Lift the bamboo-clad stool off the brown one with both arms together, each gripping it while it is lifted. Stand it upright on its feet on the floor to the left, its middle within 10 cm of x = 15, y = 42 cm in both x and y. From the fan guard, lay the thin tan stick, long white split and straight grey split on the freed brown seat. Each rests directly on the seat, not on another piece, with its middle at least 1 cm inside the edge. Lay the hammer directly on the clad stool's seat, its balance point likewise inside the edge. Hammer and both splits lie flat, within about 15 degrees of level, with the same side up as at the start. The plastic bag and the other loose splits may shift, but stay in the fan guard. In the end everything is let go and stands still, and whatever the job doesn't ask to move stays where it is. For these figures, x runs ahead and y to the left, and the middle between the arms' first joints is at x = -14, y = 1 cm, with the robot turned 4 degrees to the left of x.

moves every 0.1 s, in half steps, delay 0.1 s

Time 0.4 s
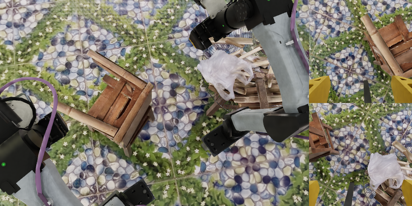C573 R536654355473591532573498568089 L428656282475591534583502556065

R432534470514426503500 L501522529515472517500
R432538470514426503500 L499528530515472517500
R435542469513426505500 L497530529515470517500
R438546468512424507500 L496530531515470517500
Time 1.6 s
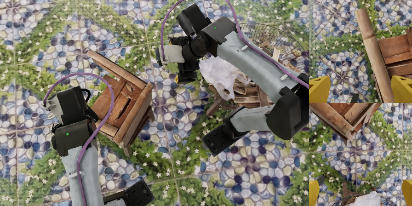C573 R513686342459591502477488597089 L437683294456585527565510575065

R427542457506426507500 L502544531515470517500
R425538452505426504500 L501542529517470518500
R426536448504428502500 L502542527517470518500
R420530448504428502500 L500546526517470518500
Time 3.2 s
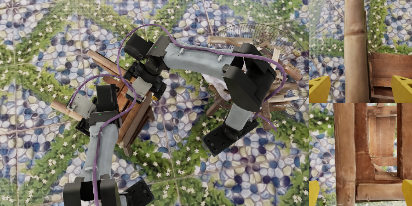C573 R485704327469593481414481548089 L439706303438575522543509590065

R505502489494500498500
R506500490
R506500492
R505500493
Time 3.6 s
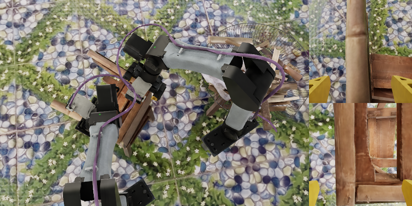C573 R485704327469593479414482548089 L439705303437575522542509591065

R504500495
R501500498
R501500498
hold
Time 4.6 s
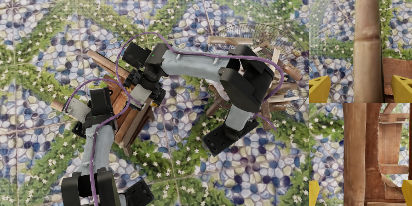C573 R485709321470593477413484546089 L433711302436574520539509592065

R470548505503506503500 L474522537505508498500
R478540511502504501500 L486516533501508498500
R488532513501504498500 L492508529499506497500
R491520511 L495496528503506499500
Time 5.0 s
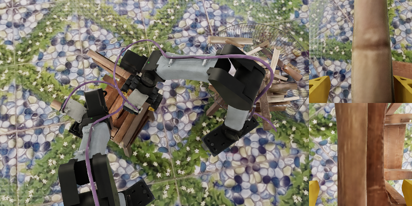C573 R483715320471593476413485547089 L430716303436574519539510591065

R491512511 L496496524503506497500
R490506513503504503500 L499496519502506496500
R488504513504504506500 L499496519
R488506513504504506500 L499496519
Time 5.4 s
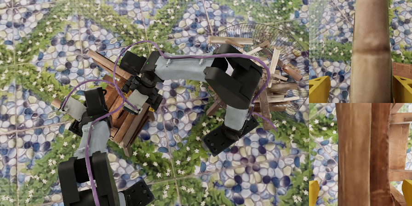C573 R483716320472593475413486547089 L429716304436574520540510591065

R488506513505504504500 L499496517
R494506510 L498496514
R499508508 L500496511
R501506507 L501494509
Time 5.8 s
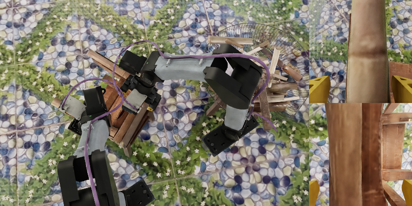C573 R481716321470592477414484548089 L429717305437575521541510590065

R503506503 L501494507
R506504502 L500496504
R506504502
R506504502
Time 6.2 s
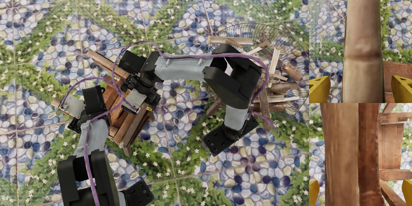C573 R481717321469592477414483548089 L429716306438575521542509590065

R506504500
R504502500
hold
hold
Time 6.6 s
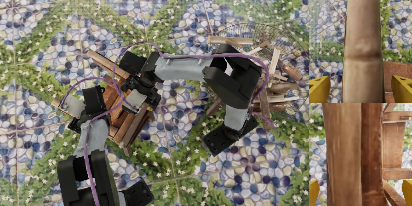C573 R481717321470593477414484548089 L429716306438575521542509590065

hold
R500500500499498502460 L500498500502498501460
R499498502499498502460 L500498500501498503460
R498500499499498502460 L500498500501498503460
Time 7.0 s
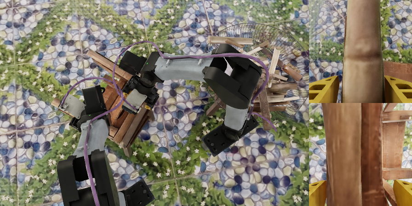C573 R481717321470593478414484548064 L429716306438575522542509590040

R498500499499498502460 L498498499500498500466
R500500500499498502460 L496498498499498502466
R500500500498498499460 L498498499499498502466
hold
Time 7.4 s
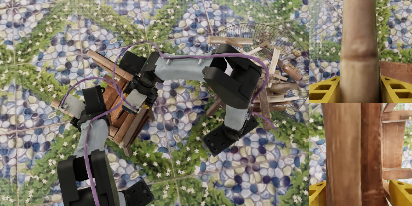C573 R481717321470593478414484548059 L429716306438575521542509590035

hold
L496498498
L496498498
L496498498
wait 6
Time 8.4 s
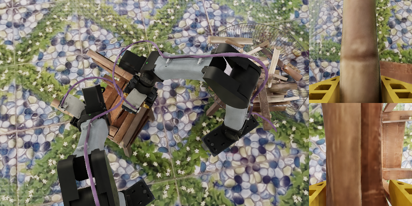C573 R481717321470593477414484547059 L429716306438575521542509590035

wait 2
R493470495500500504490 L493470497503500503490
R486442492501502507490 L486440497
R459418473495504511490 L459408483500504506490
R431394457489508515490 L432378472495508511490
R401394436486514518490 L399370461491514516490
R387404421479520519490 L384374457484520517490
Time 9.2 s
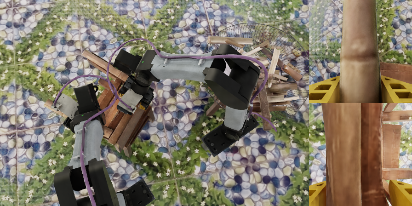C573 R476711318468591474414484549059 L423708303437575518542514590035

R385428405472524516490 L381402453476524516490
R387442395466526514490 L383420454472528515490
R387452391462530513490 L382432456471532514490
R383454391462532513490 L380434461470534516490
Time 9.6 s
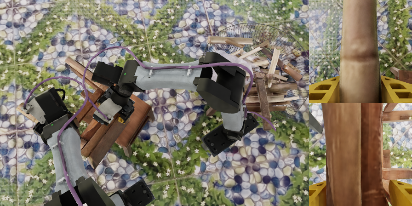C573 R457705301461584463419489558059 L404698292436576510548530582035

R382462393461534510490 L380444472468538515490
R383470396458536507490 L381456479467542512490
R388480393456538501490 L385474481466544510490
R390486390453540498490 L388486482464546509490
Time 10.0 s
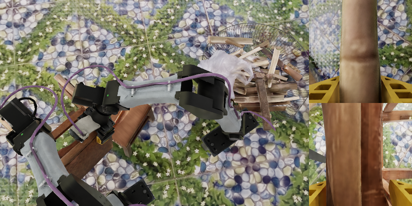C573 R442706286456577454426498567059 L389698283437578503556543571035

R393488391451542497490 L393496486465550507490
R395490397450542497490 L397502492465552507490
R399488404450544495490 L406506502467556506490
R401486410448546494490 L410510508470558505490
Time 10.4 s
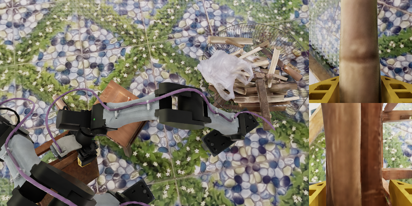C573 R429712269452570447436514576059 L375706275443582493567552553035

R408484419449546492490 L421516517471558503490
R414486426448548489490 L430524523472560499490
R421486435451550488490 L443530528473562498490
R426488439449550488490 L450536531474562496490
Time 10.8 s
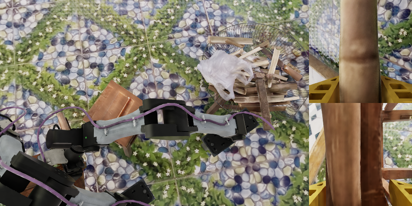C573 R418718256447564444451532582059 L366717273446583488578555531035

R431486446449550488490 L463538532473562493490
R434486451448550489490 L469542533473562493490
R438486457448552489490 L478544537473562491490
R442486463447552491490 L486546540473562491490
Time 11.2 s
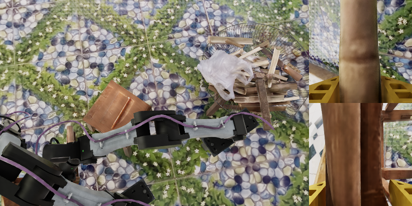C573 R411724248442560445471547583059 L364731274451586485586550507035

R445486471447554491490 L493546543471564492490
R446488478447556493490 L498548542470564494490
R449488483447558493490 L502548542470566494490
R450488486446558495490 L506550537467566495490
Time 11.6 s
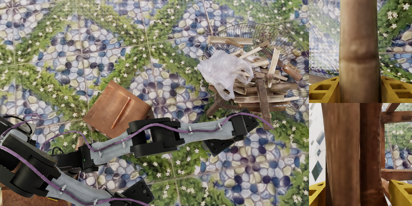C573 R407731243436557449491560579058 L367745277456588484589541483035

R453488489444558499490 L510550532465564496490
R454486492444558501490 L515552528464566498490
R457488493443558502490 L518556520461564499490
R461490495442560504490 L521558513459566500490
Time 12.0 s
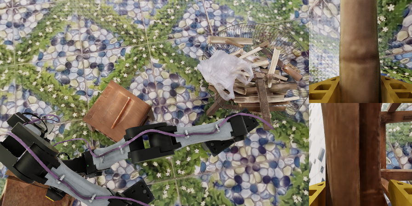C573 R404739243429555457512570571058 L374760282458589484585533459035

R464494498441560506490 L524564505458566502490
R464498503441562508490 L528570501456566501490
R468502504442560509490 L523568497460564503490
R469502507446558510490 L518566494462560504490
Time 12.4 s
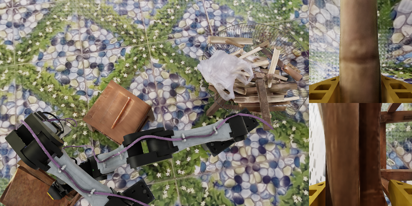C573 R404749243422553466528578557058 L383776285458589481576523439035

R469494507452548513490 L500548494467552506490
R467488506457542515490 L487532495471546508490
R471476508465532516490 L473508498479534509490
R475470507472526515490 L469494502485528509490
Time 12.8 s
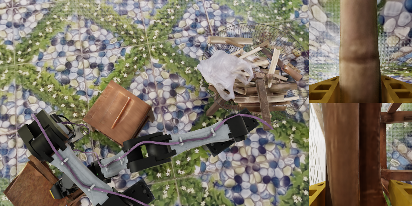C573 R403755242418550472536583542058 L389787284456587478566514426035

R480466507475520514490 L469482507488524508490
R480464507478520512490 L469480507491524507490
R480464507478520512490 L469480507491524507490
R480464507478520512490 L469478507491524507490
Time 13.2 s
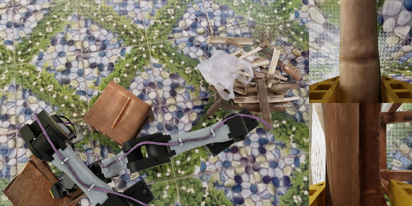C573 R403756242417549472536584540058 L389789283456587478564513425035

R480464507478518512490 L469480507491522507490
R481464505478518511490 L472478506491522507490
R481464505478518511490 L472478506491522507490
R481464505478518511490 L472480504491522507490
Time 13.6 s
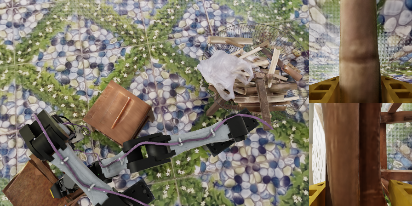C573 R402756242417548473535585540058 L388789284455587478564514424035

R481464505478518511490 L472480504489520506490
R482464506478518511490 L472480504489520506490
R482464506478518511490 L472478504491520507490
R482464506478518511490 L472478504489520506490
R483464504479516509490 L472480504491520507490
R483466504479516509490 L472480504491518507490
R483466504479516509490 L473480502491518507490
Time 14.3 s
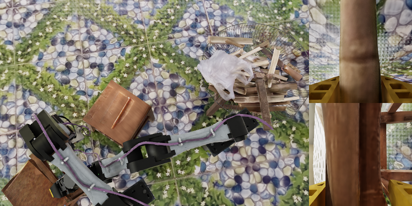C573 R402756243416547473535585539058 L388789284455587479563514423035

R484466502479516509490 L472480504491518507490
R484466502479516509490 L472480504491518507490
R484466502479516509490 L473480502491518507490
R486466503480516507490 L473480502491518507490
R486466503480514507490 L475480503491518507490
R486466503480514507490 L473480502491518507490
R486466503480514507490 L473480502491518507490
R486466503480514507490 L473480502491518507490
R486468503482514508490 L473480502491518507490
R473452498480520507490 L472466499491524505490
R463440491481526505490 L471454497490528504490
R455458488481530505490 L473472493490532503490
R453476487482528506490 L468488493492532503490
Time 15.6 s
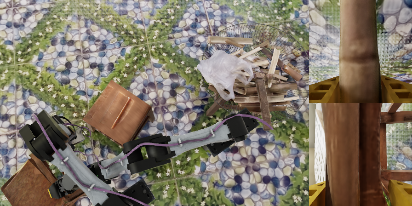C573 R400755242415547476537586536058 L389789283455587479559512420035

R462490493486524507490 L465498501496526505490
R476502496485520505490 L477512503494524504490
R487510499484516502490 L489522500494520500490
R493514501482514501490 L490526498494516500490
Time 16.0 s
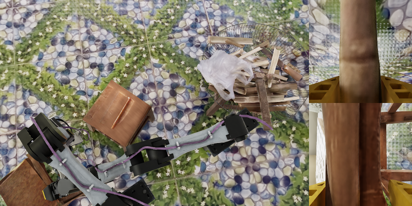C573 R395756241413545482538586533058 L386790283452586482553513416035

R496506500487512501490 L488514502496514500490
R498502499488510502490 L490506504498512499490
R499500497491508501490 L489500506500510500530
R498500499491508501490 L489500506500510500530
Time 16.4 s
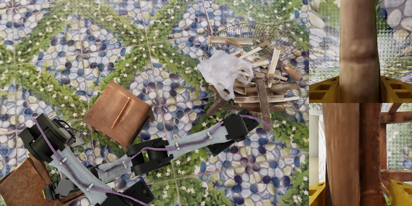C573 R395758241412544482538587530058 L386793282451585481551510415037

R498500499491508501490 L491500507503510499524
R499500497491508501490 L512510503504506491500
R501498498491506501490 L541484506505506489500
R500498500492506499490 L557454513505504489500
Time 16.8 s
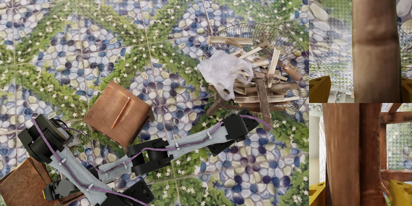C573 R395758240412544483538588529058 L382791282447582481548511413063

R499498502494504500490 L562424517499500480500
R500498500494502500490 L546400530498496478500
L535410525492488466500
L541432500483484456500
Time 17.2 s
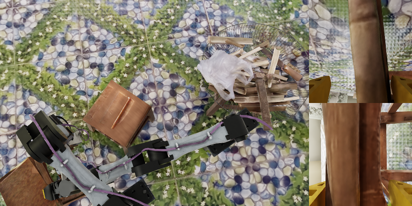C573 R394758241411543485538589526058 L386778284451584478548505412064

R502498496 L536448496481482451500
R502500496 L540450486479480446500
R502500494 L547450474474478442500
R502500494 L547444465472474441500
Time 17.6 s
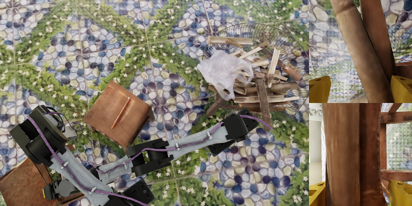C573 R394758241411543485538589526058 L384772287463588471551493414064

R518510508496496505490 L545438458473472439500
R535520519494496510490 L554440449470470436500
R554530533490494513490 L564430440474464433500
R557530541489492515490 L570420436475458434500
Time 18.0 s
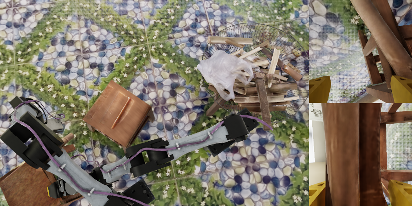C573 R398760243408537484533591524058 L376758290478591465557483419064

R556536547488490514490 L568394435488452445500
R557540545490490513490 L560372444500446459500
R553542539491492511490 L557362456511444474500
R553552535493492512490 L539334479525444493500
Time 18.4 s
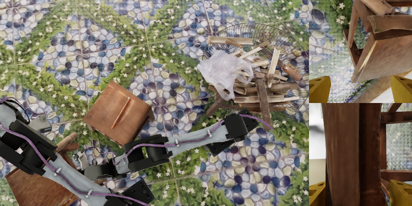C573 R408765250406526479522596517058 L374746282497592461568473431064

R549554529494492510490 L524322499533446509500
R544554525497492507490 L525332502538446513500
R528540516499494502490 L533362498537448511500
R518530508 L534388497537448509500
